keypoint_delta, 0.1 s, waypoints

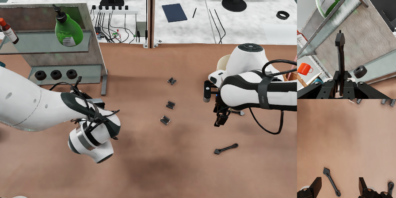R 299 735 358, -2 98 -19, 19 19 96, 72. L -333 694 483, -49 -5 87, 68 60 42, 12. Camera 887, 0 85 53, 100 -1 0

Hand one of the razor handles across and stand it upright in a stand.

R540520521502502504496500497 L448486504478499488493518496
